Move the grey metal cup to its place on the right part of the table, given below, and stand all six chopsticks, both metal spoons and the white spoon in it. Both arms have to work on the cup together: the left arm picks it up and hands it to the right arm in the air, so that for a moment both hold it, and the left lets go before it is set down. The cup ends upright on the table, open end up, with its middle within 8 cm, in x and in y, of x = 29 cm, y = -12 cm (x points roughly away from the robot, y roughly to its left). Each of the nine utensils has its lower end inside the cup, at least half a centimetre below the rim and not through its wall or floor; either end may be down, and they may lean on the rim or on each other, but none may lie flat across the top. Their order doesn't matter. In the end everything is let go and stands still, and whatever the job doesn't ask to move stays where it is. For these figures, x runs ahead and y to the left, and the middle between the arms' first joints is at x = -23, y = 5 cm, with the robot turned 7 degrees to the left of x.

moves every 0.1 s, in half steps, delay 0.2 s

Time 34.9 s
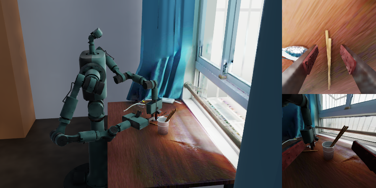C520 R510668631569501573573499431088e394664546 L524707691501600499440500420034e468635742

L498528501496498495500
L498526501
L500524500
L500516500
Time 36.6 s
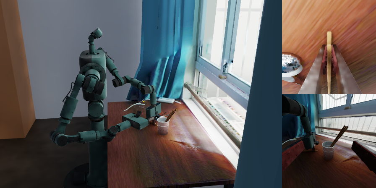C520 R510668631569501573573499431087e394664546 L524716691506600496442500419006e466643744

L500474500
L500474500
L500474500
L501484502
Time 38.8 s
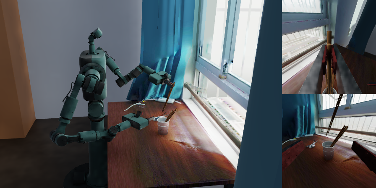C520 R510668631569501573573499431087e394664546 L551622648571526434432500427006e471641752

hold
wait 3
L500512500
L500524500
L498528501e471532479
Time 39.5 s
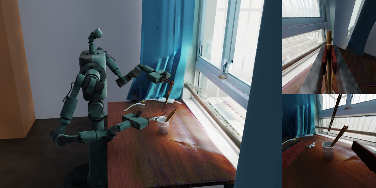C520 R510668631569501573573499431087e394664546 L551621648571524433431501428006e471642753

L498528501e464536473
L498530501500500504495
L499530503
L498528501e470526482
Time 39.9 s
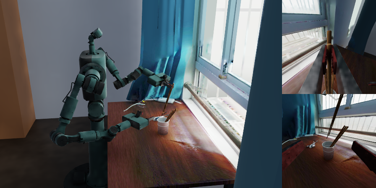C520 R510668631569501573573499431087e394664546 L550627648571524433431501427006e466648750

L498530501e463530475
L498532501
L498528501
L498528501
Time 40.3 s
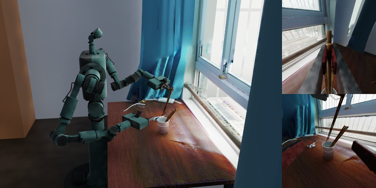C520 R510668631569501573573499431087e394664546 L550632648570525433431500428006e462652748

L499530503e471518481
L499528503503500501495e467518476
L498532501
L498528501
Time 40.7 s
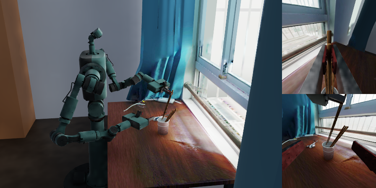C520 R510668631569501573573499431087e394664546 L550638648570525433431501428006e458656747

L498528501
L498528501e475514486
L498528501e472512483
L498532501
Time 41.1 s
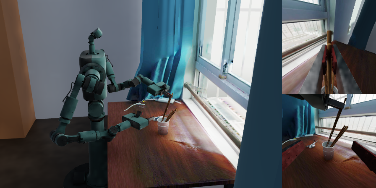C520 R510668631569501573573499431087e394664546 L550644649570526434431501428006e454659745

L498528501501500502495
L499528503
L501528502
L501528502e478508487
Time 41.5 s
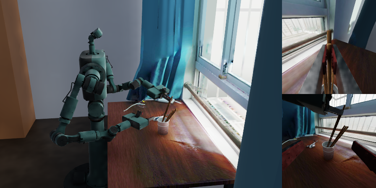C520 R510668631569501573573499431087e394664546 L549650649570526433431500428006e450661744

L498528501e477508485
L498518501
L498506501501500502514
L500500500501500502512
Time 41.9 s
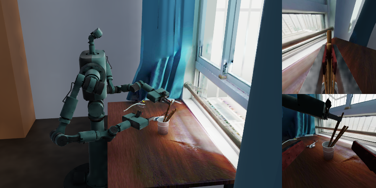C520 R510668631569501573573499431087e394664546 L549656649570527434431501427006e447663743

hold
hold
hold
hold
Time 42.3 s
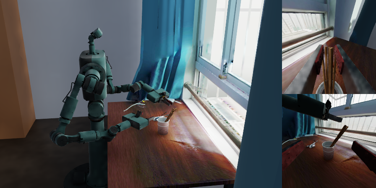C520 R510668631569501573573499431087e394664546 L549656649570527434431500427018e447663743

L493496505509500507500
L487492511517500517500
L488486513519500521500
L488486513518500519500e518464474
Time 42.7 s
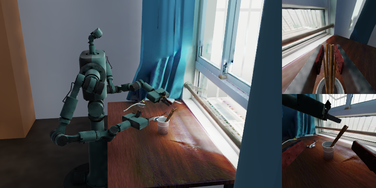C520 R510668631569501573573499431087e394664546 L548657650569534436432500427018e448662742

L485484512518500519500e515460473
L485486512518500519500
L487484511518500519500
L487486511518500519500
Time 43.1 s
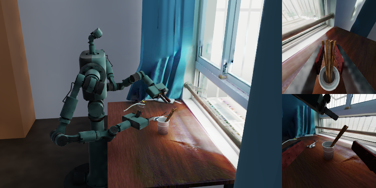C520 R510668631569501573573499431087e394664546 L545654653562552442431500427018e453654738

L485484512520500518500
L485484512520500518500e540438500
L493486505510502509500e531464508
L501492504
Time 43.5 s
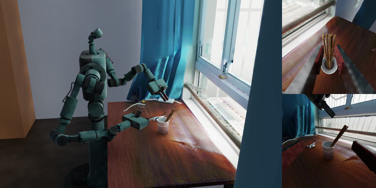C520 R510668631569501573573499431087e394664546 L542651655553569450431500427018e458643734

hold
hold
hold
hold
